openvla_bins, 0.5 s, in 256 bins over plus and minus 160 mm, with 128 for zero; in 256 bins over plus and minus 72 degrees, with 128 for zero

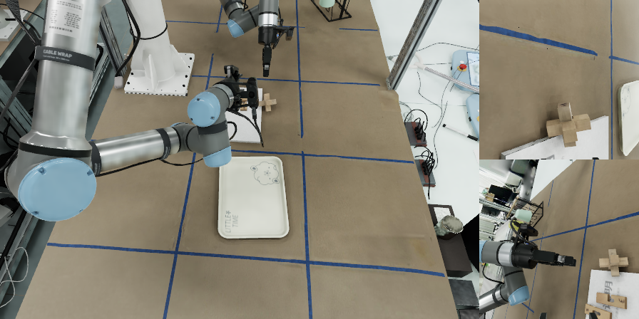R 0 -244 1070, 28 -40 87, 11 91 39, 46. L 105 -341 1330, -3 99 15, -5 15 -99, 47. Camera 998, 0 -57 -82

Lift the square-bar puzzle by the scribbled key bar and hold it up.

128 128 129 128 128 129 132 129 129 129 128 124 128 133
